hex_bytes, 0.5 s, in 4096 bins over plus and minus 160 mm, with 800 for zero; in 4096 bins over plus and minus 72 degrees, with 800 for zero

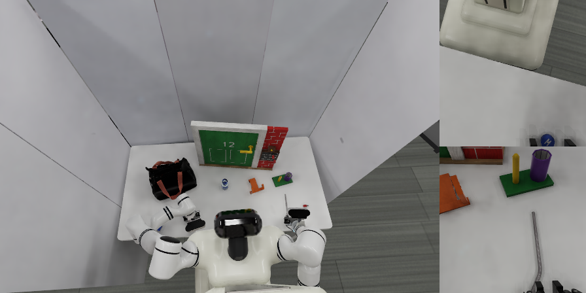R 353 1326 296, 1 87 50, 100 0 -1, 16. L -176 1342 295, 0 100 0, -95 0 -31, 37. Camera 1371, -2 87 49, 100 2 0

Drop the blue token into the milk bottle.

800800800800800800BBA7FE8048A4800800800655
